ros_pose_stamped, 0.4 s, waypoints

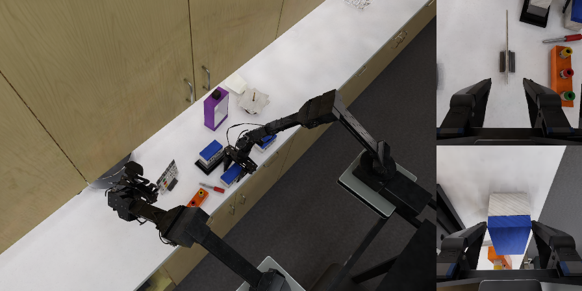R 399 7 23, -3 40 -92, -100 -4 2, 63. L 549 287 129, 10 -70 -71, -97 -24 9, 45. Camera 29 487 1264, 35 -37 -86, -71 -70 1
right_pose: {position: {x: 0.3992, y: 0.0070, z: 0.0232}, orientation: {x: -0.705, y: 0.679, z: 0.154, w: 0.136}}
right_gripper: {position: 0.0634}
left_pose: {position: {x: 0.5489, y: 0.2871, z: 0.1292}, orientation: {x: 0.737, y: -0.558, z: 0.272, w: 0.266}}
left_gripper: {position: 0.0455}

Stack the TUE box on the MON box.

right_pose: {position: {x: 0.3991, y: 0.0074, z: 0.0254}, orientation: {x: -0.706, y: 0.677, z: 0.154, w: 0.137}}
right_gripper: {position: 0.0647}
left_pose: {position: {x: 0.5491, y: 0.2869, z: 0.1291}, orientation: {x: 0.738, y: -0.558, z: 0.272, w: 0.266}}
left_gripper: {position: 0.0457}
